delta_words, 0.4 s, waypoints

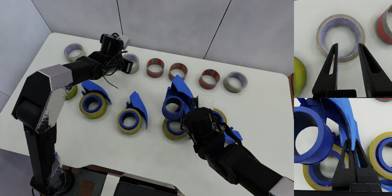R 161 568 216, 3 62 78, 100 1 -5, 4. L -84 609 458, 33 70 63, 89 0 -46, 31. Camera 690, 0 91 42, 100 0 0

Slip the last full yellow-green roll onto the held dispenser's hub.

R right 0 tipaway 0 close 4 L left 98 down 8 away 1 tipnear 4 ccw 9 tipleft 2 close 1
